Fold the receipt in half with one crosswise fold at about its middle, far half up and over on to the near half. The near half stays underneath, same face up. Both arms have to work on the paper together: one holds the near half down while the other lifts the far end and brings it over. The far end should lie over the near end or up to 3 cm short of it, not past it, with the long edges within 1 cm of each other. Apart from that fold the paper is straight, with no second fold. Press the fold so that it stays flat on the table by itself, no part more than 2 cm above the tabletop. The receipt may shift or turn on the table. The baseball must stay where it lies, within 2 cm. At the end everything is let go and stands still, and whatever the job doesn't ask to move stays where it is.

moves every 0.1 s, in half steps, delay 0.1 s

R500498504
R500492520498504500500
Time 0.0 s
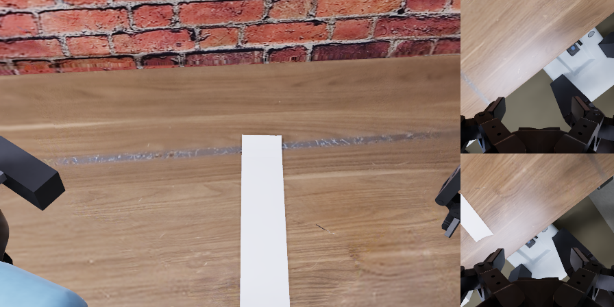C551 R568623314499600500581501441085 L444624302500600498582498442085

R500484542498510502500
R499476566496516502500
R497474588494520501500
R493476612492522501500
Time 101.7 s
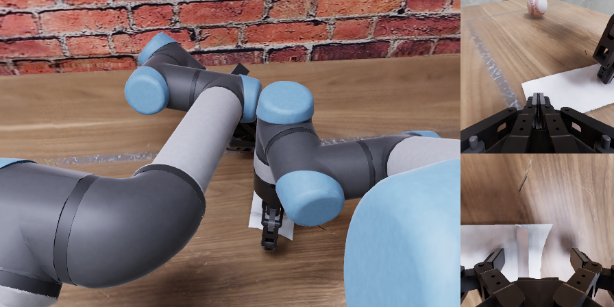C551 R518699369499600495483495402085 L521696412575553461453501412001

R496502483 L500510496
R496502483 L500510496
R495502487 L500510496
R495502487 L500510496
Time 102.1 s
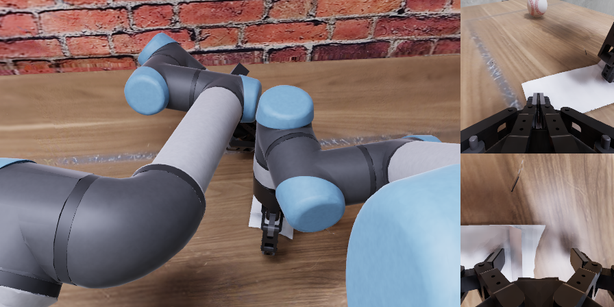C551 R517699368499600495483495402085 L521696412575553461453501412001

R495502487 L500510496
R495502485 L500510496
R495502487 L500510496
R497502488 L500510496
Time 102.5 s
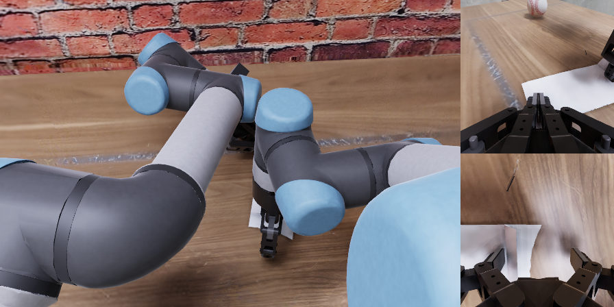C551 R517699366499600495483495402085 L521696412575553461453501412001

R497502488 L500510496
R497502488 L500510496
R495502489 L500510496
R495502489 L500510496
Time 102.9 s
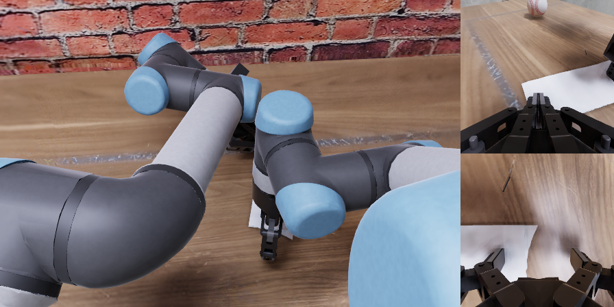C551 R517699365499600495483495402085 L521696412575553461453501412001

R495502489 L500510496
R497502488 L500510496
R497502488 L500510496
R497502488 L500510496
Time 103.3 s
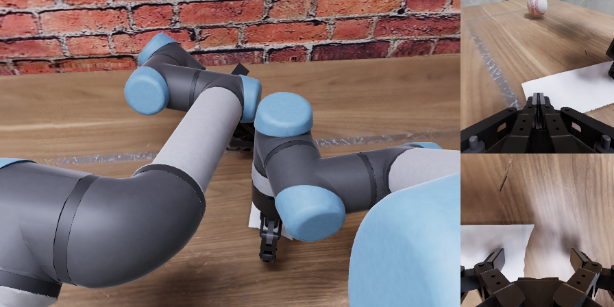C551 R517699364499600495483495402085 L521696412575553461453501412001

R495502489 L500510496
R495502491 L500510496
R497502492 L500510496
R497502494 L500510496
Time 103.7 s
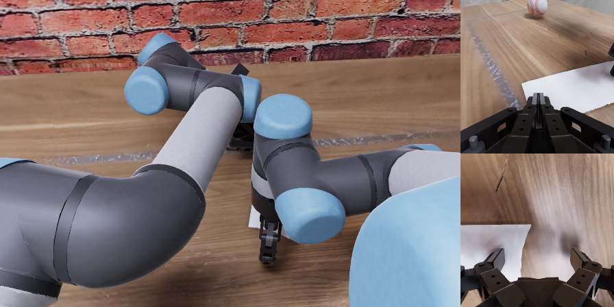C551 R516699364499600495483495402085 L521696412575553461453501412001

R499502494 L500510496
R498502496 L500510496
R498502496 L500510496
L500510496
L500510496
L500510496
R499482492 L498492498
R497462488 L496474498
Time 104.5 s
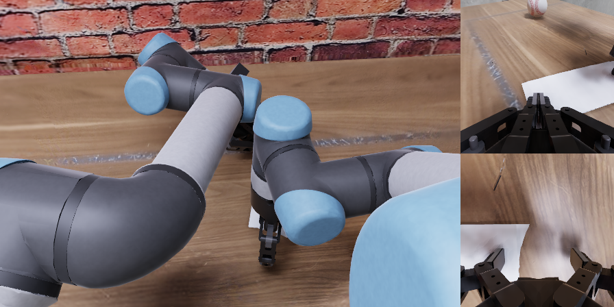C551 R516699363499600495483495402085 L521696411575553460453501412001

R502426496 L482440500500500502540
R509404509 L472412503500500500540
R523386530 L451394509502500500540
R532382545 L440392512502500500540
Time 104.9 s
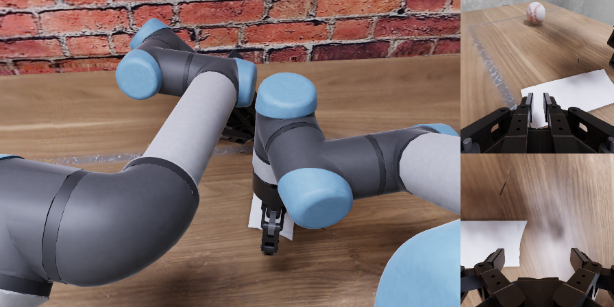C551 R517684363499600494483494402085 L516684412575553460453499412026

R540388560 L428396513502500500540
R546396567 L426400515502500500540
R545414571 L430416513502500498536
R541422572 L439426512502500498524
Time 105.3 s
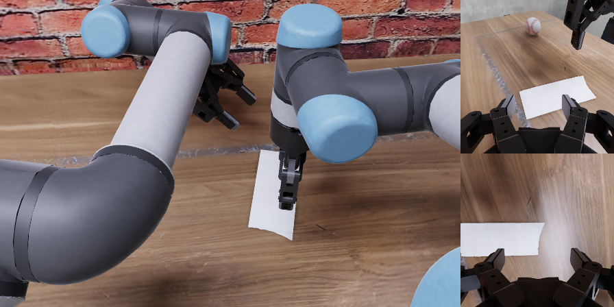C551 R525665374499600494484494402085 L503667414575553460453500412072

R525454549 L465458507500500500513
R514480523 L486482503
R506500505
R506500505
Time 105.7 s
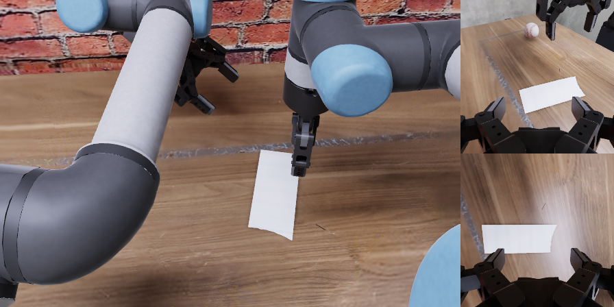C551 R527660380499600495483495402085 L498662415575553460453500412085

hold
hold
hold
hold
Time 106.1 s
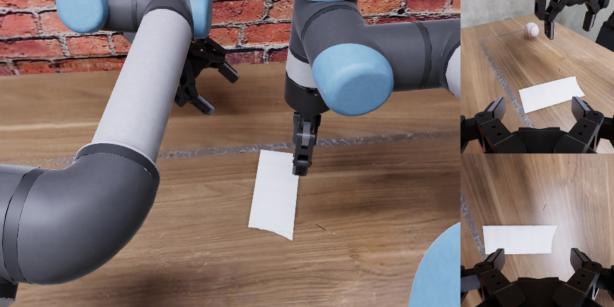C551 R528660380499600495483495402085 L498662415575553460453500412085

hold
hold
hold
hold
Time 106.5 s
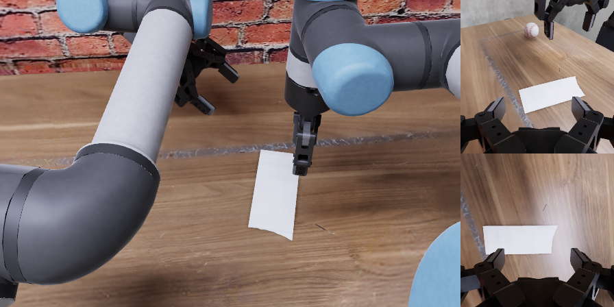C551 R528660380499600495483495402085 L498662415575553460453500412085

hold
hold
hold
hold
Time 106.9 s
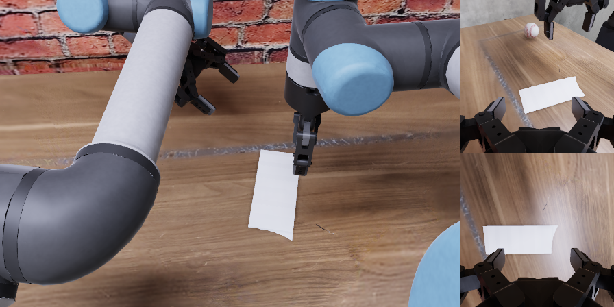C551 R528660380499600495483495402085 L498662415575553460453500412085

hold
hold
hold
hold
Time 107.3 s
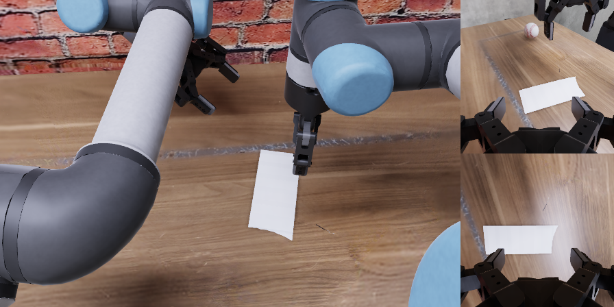C551 R528660380499600495483495402085 L498662415575553460453500412085

done
